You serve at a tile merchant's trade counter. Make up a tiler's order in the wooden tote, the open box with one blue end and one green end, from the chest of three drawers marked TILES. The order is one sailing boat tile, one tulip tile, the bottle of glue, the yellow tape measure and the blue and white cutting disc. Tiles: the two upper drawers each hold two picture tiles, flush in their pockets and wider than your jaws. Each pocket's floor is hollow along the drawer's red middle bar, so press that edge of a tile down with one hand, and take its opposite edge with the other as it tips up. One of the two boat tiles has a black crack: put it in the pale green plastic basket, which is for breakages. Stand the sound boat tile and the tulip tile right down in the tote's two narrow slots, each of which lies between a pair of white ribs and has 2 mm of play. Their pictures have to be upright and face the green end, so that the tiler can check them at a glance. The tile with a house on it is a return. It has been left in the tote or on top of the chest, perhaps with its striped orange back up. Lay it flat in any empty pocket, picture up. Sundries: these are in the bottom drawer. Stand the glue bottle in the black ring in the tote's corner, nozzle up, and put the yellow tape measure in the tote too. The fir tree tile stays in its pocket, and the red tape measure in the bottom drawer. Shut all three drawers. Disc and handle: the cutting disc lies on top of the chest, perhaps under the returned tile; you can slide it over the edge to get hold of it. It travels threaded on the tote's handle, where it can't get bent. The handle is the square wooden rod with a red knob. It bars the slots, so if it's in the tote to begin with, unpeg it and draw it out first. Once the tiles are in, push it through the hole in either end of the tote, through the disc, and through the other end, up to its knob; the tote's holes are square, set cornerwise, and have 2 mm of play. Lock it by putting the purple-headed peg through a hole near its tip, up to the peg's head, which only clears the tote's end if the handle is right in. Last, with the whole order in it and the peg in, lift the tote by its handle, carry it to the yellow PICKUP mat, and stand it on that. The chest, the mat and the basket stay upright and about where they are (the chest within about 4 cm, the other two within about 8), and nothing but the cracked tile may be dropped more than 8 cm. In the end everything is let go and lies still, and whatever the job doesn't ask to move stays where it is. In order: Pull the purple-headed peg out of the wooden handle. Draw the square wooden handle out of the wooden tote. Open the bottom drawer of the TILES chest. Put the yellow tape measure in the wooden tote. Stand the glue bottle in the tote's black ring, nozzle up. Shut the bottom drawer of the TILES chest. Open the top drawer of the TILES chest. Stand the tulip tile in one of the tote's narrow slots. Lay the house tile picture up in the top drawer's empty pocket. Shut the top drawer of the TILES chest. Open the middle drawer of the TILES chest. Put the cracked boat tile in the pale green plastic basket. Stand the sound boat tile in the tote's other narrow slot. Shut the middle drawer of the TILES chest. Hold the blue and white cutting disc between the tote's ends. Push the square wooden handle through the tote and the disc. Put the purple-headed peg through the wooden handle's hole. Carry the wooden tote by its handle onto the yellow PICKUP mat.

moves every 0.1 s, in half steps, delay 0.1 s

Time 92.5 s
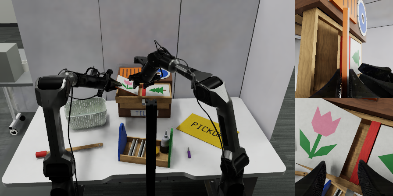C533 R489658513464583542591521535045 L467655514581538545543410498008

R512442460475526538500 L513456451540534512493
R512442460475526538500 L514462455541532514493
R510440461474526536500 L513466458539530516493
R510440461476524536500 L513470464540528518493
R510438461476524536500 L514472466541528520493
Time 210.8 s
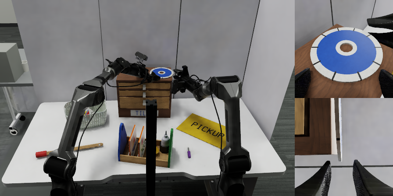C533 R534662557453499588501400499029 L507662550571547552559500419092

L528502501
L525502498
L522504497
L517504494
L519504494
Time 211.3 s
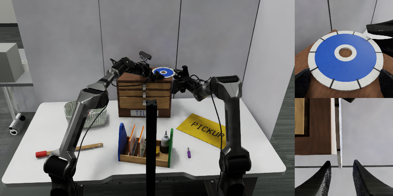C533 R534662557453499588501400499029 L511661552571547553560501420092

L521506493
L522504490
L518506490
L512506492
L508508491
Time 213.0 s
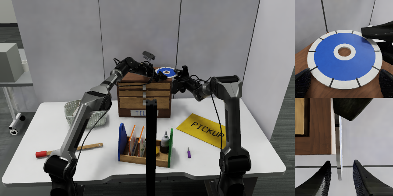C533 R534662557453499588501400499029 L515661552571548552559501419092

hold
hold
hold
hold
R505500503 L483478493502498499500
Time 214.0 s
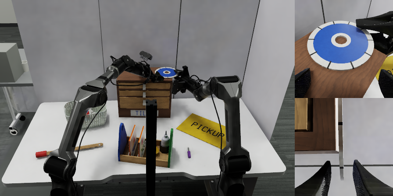C533 R534662558454499589501400499029 L509660546569553549560496420092

R503496501 L405442524500470487500
R503496501 L398444524498468488500
R503496501500500500471 L394446523500466487500
R503498501500500500471 L389448521500464487500
R502498499500500500485 L388452517500464487500
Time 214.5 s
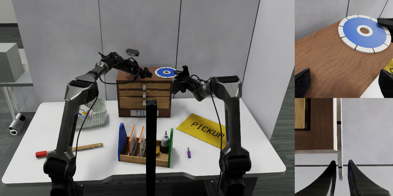C533 R535662558454499589500400499009 L493657546562556554571488431092

L419452517502472489500
L420456514502472489460
L411460511501468489460
L401464506501466489467
L392468505501462489486
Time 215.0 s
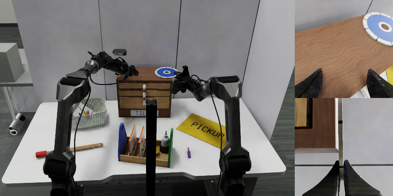C533 R535662558454499589500400499003 L479657545556558559581479445054

L391472503499460490500
L400472504499464490500
R502484493 L401476500499462492500
R502470487 L398482497499462492500
R503466484 L404482499500464494500
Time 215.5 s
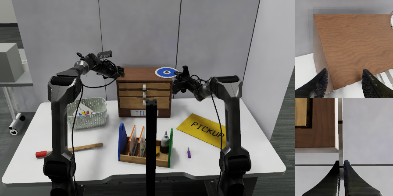C533 R535662558454500589500400500003 L462659541546562564589469466045

R492456469499498498498 L404486499500464494500
R481450458500496494498 L403490495500462494500
R478456459500496494498 L412488496500466494500
R466460448499492492498 L415490497501466496500
R455464437498492488498 L416490497501466496500
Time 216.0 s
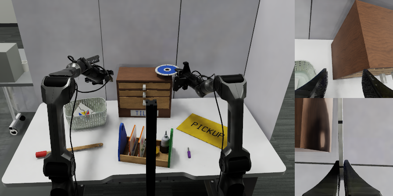C533 R534655552453503588496400501003 L448663536536567565592463488045

R450464428497490484498 L416492495501466496500
R450466422495490480498 L415494493501466496500
R456468420497492478498 L415494493501466496500
R457472417496492476498 L415494493501466496500
R470482443499494484498 L435484501506474498500
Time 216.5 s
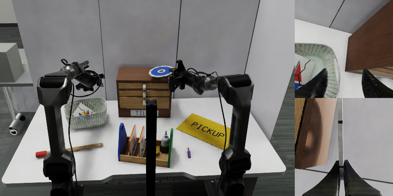C533 R526648537449512585483402504003 L436669531526572564590458510045

R472486442497494480498 L434488497503472497500
R471488432495494474498 L425492492501468497500
R469488428495494472498 L425494490499468496500
R469492426494494468498 L415498485499466496500
R471498427492494465498 L411502480496464495500
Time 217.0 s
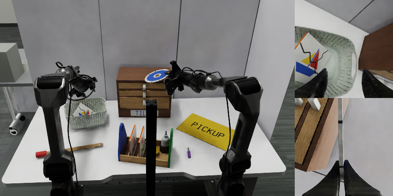C533 R520645524448524582466406506003 L426674526519577561585456529045

R478502442492496471498 L425498483499468496500
R481508445490496470498 L425498479496468495500
R481508445491496467498 L423502471494466496500
R485504455493496473498 L430498475497470497500
R486502454495496472498 L428500469494470496500
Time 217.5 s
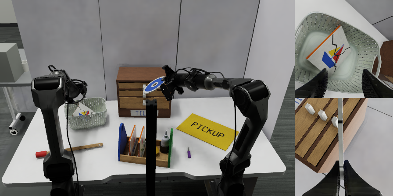C533 R516648512453542578444418511003 L415680519511582556574455550045

R483506451492494469498 L425502464492468494500
R485504456494494475498 L433498470494472496500
R487510456494492470498 L433502466494470496500
R485516450492492469498 L431504458492468496500
R488512458493492473498 L438500466495472497500
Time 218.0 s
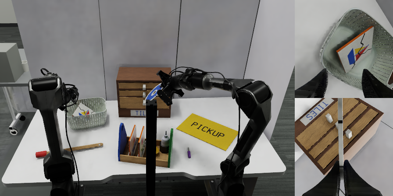C533 R514652503461556573428432513003 L405685510507587548560458568045

R489514455492492469498 L438502460492470496500
R488518451492490465498 L436504454492468494500
R488516458492492471498 L443502462493472498500
R485522456492490469498 L442504459492470496500
R484530453490490463498 L440508453490468495500
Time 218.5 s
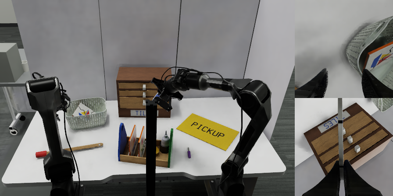C533 R512655493469568567415449513003 L397690499505592539543463582045

R485526461492490469498 L449502462493472498500
R485528456490490465498 L450506458490470497500
R483530451491488461498 L447512450488466496500
R487524460493490467498 L454506463493474498500
R485528455490490465498 L454512457491470499500
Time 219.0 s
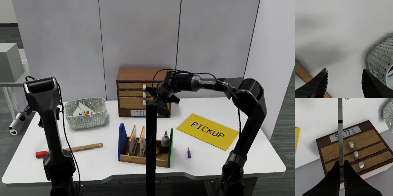C533 R509660483481578560406469511003 L390695489504596529523471593045

R482530447489490461498 L451518449488466496500
R487522460494492468498 L457512462491472499500
R490534463492494471498 L456516458489472498500
R491546467493494473498 L458526451486468496500
R496538476494496477498 L462520462489474498500
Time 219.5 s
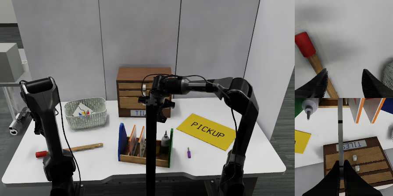C533 R506666475493583555401487507003 L386699479505598519505480598045

R499546484496498482498 L464520462489474499500
R502550493497502486498 L464518463489474499500
R501554496498502488498 L466520461489474499500
R501544496499500490498 L470514474492480501500
R499526496499498492498 L472510480494484502500
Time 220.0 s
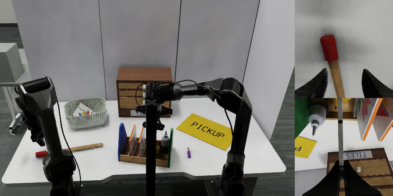C533 R506674473502585553400497508003 L383704470507599510487491599045

R499514498 L473508482496484501500
R499508498 L473508482496486501500
R501508497 L475508483497486503500
R501508497 L474508486497488503500
R499508498 L474506486497488503500
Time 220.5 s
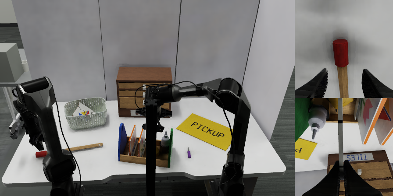C533 R505676473502585552400498508003 L382707466508600505479496598045

R501506497 L473506488497488503500
R501504497 L475504489497490503500
L478502493499492504500
L478500497501496504500
L478498499502496506500
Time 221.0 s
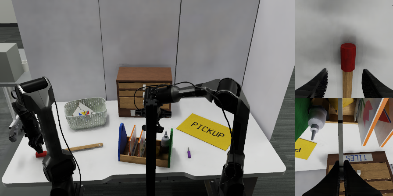C533 R505677473503585553400499507003 L381708464509600502474500597045

L477496501502498506500
L478496503502498506500
L478496503504498505500
L480496505504498505500
L485496507
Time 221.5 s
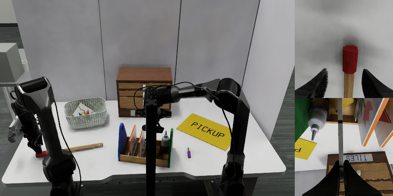C533 R505677472503585553400499507003 L380708463509600502473501596045

L488498508
L492498507
L495500504
hold
hold
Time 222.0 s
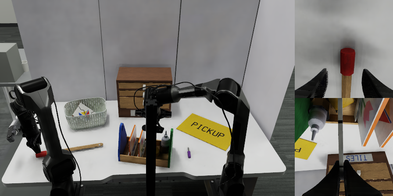C533 R505677472503585553400499507003 L379708463508600503473499596045

hold
hold
L503522501
L503546503498502501500
L506556504
L509556501498504501500
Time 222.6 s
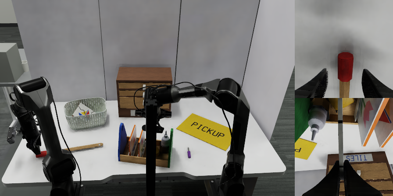C533 R505677472503585553400499507003 L378712464507600503472499596045

L511544501
L511536501
L511522501
L511512501
L510506499
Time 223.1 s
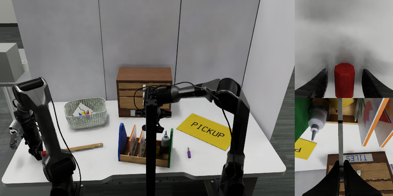C533 R505677472503585553400499507003 L378719464505600502474499597045

L512504498
L509504497499500498460
L506502500499500498460
L503500501501500497470
L503500501502500499476
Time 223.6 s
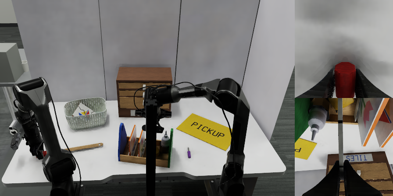C533 R505677472503585553400499507003 L379720464506600502475500597025

L502500499500500500476
L500500500500500500476
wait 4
L500472500
L501446502
L505426515502506499490
L510418528502514499490
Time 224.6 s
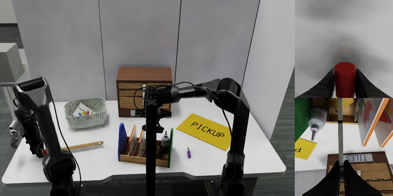C533 R505677472503585553400499507003 L380717465507600503475499597025

L519418549503524501490
L528420562503534501490
L537416572503540501490
L544410574503544501490
L549414564503542501490
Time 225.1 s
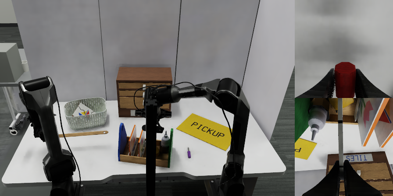C533 R505677472503585553400499507003 L385702477509600504493497600025

L554420553503540501490
L542442530501526502490
L528462514501516502490
L516476503499508504490
L511480501499506504490
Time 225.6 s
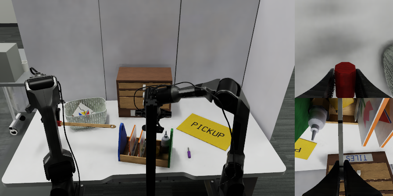C533 R505677472503585553400499507003 L395692485511599503513496599025

L511478502501504504490
L511478502501504504490
L507480502
L502482499
L497484499
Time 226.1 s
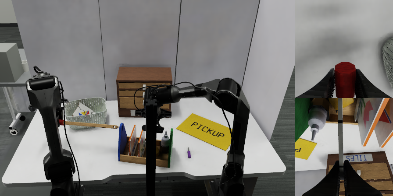C533 R505677472503585553400499507003 L398691486510599503516496599025

L496484499
L496484499
L496484499
L496486499
L498492501
hold
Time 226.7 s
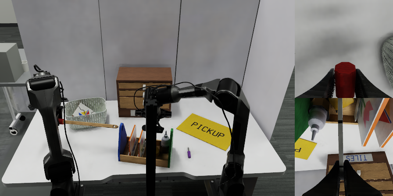C533 R505677472503585553400499507003 L398689486509600503517496599025

hold
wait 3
L499500498499500503490
hold
hold
hold
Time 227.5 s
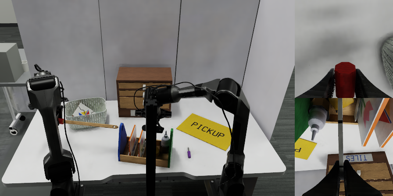C533 R505677472503585553400499507003 L398689486508600503517496599025

hold
L508500497
L514502497
L516502497
L517504494
L517506494
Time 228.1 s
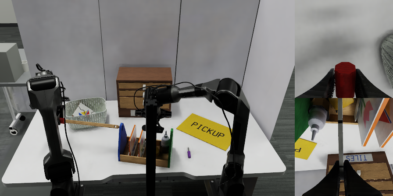C533 R505677472503585553400499507003 L399688486507600503517496598025

L515506495
L515506495
L516506497
L514506497
L516506497
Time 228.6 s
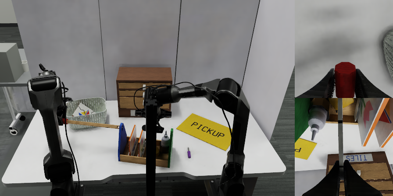C533 R505677472503585553400499507003 L403689485508600502517497598025

L516504497
L516504497
L510504499
L504506501
L501506502
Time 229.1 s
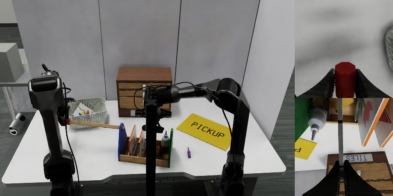C533 R505677472503585553400499507003 L406688484508600501517498598025

L500506500
L500506500
L500506500
L501504502
hold
hold
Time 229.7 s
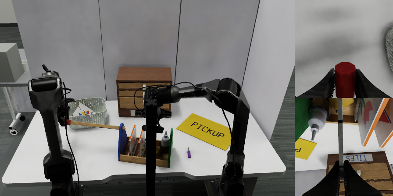C533 R505677472503585553400499507003 L406689484508600501517497599025

L491502503
L480500505
L472500505
L467500507
L467502509
L471502508
L477502506
